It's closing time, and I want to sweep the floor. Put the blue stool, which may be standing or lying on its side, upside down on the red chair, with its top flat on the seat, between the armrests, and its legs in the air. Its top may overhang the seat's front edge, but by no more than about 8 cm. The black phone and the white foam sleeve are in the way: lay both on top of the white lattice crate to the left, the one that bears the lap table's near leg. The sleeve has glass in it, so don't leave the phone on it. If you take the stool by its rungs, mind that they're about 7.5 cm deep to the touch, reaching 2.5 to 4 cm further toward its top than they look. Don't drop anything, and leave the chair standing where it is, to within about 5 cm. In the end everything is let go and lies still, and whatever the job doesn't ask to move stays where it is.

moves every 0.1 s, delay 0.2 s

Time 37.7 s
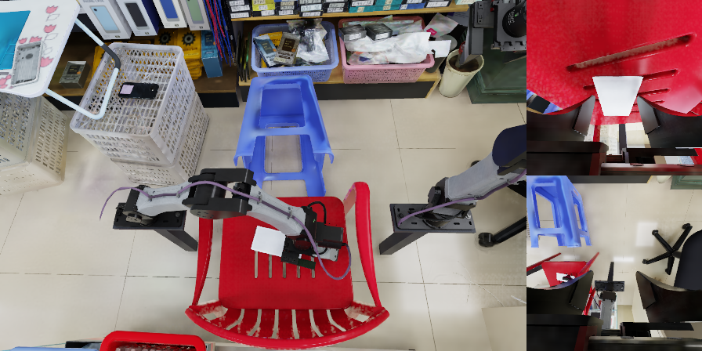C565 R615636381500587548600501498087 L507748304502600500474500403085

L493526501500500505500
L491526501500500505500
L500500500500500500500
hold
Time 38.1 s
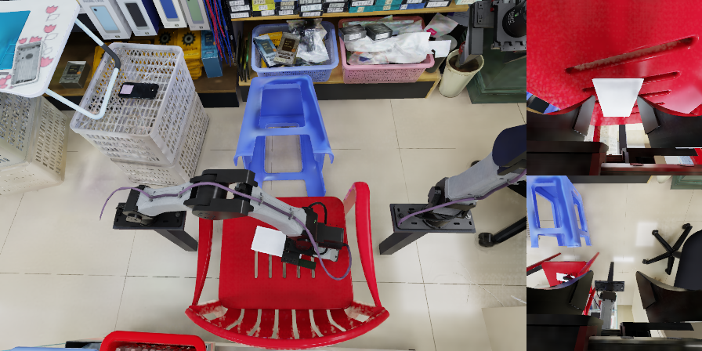C565 R615636381500587548600501498087 L507749304501600500474500403085

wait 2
L499502500500500500460
L499502500500500500460
L499502500500500501460
L499502500500500501460
L499502501500500501460
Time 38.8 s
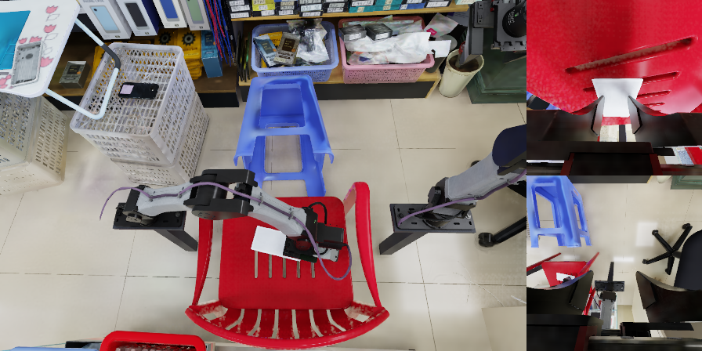C565 R615636381500587548600501498087 L507749304502600500474501403044

L499502501500500501478
L499502501
L499502501
hold
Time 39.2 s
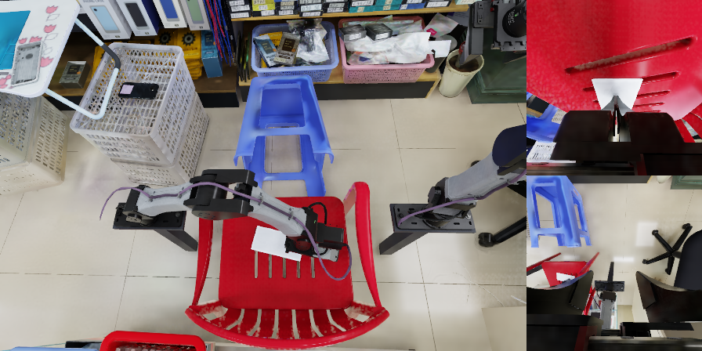C565 R615636381500587548600501498087 L507749304502600500474500403000

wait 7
L498502500
L497502500
L497502500
L497502500
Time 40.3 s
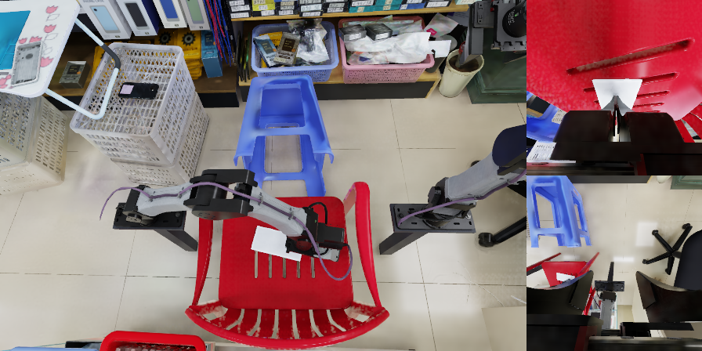C565 R615636381500587548600501498087 L508748304502600500474501403000

L497502500
L498502500
L498502500
L499502500
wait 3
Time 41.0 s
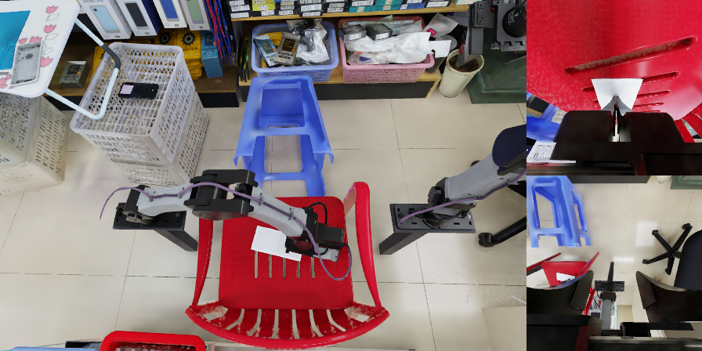C565 R615636381500587548600501498087 L507749304501600500474500403000

L500501500500500500540
L500501500500500500540
L499501500500500500540
L500501500500500500540
L500501500500500500540
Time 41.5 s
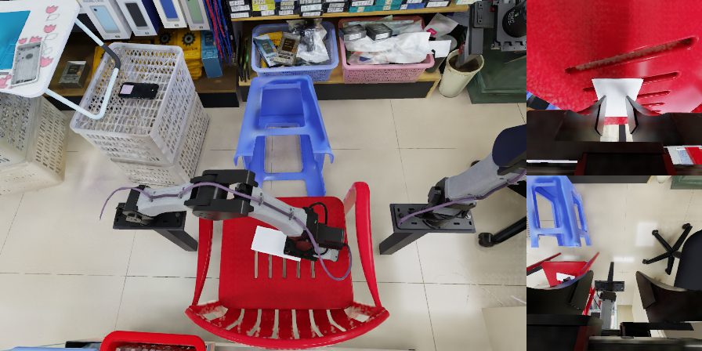C565 R615636381500587548600501498087 L507749304501600500474501403040

L500501499499500499526
L500501499499500499507
hold
hold
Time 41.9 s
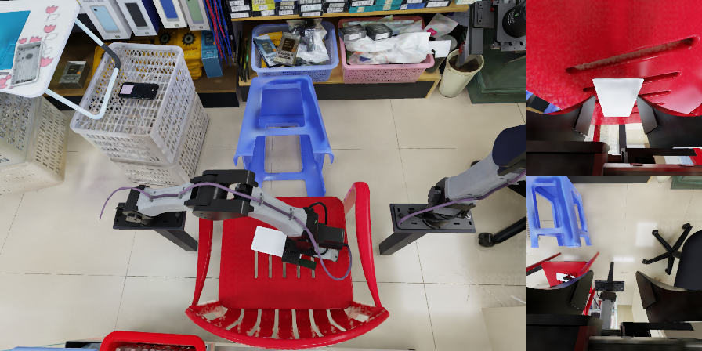C565 R615636381500587548600501498087 L507749304501600501474501403084

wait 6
L499494500
L498488500500500499500
L499489500
L500489500
L500490500
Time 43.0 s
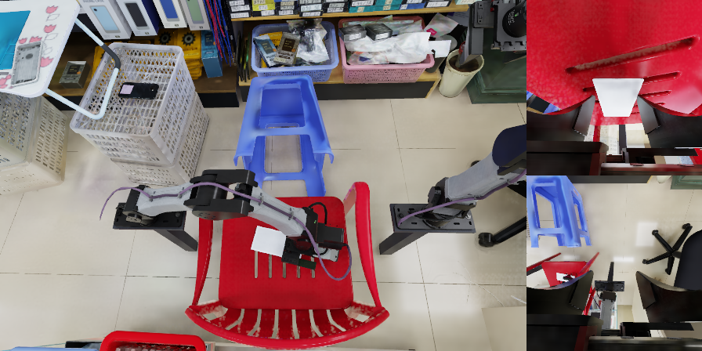C565 R615636381500587548600501498087 L507749304502600501474501403085

L500489500
L501489500
L501489500
L501490500
L501490500
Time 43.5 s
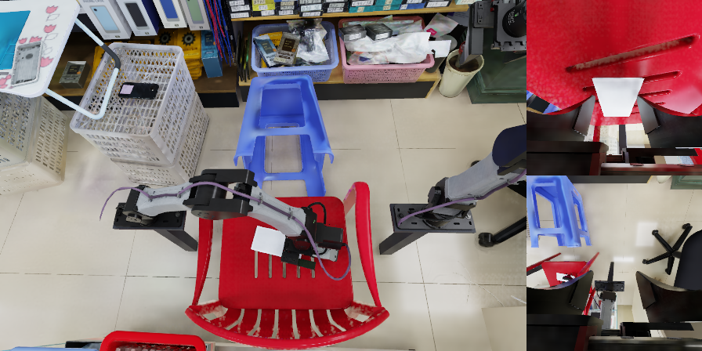C565 R615636381500587548600501498087 L507749304502600501474501403085

L503490500
L504491500
L504492499
L503495499
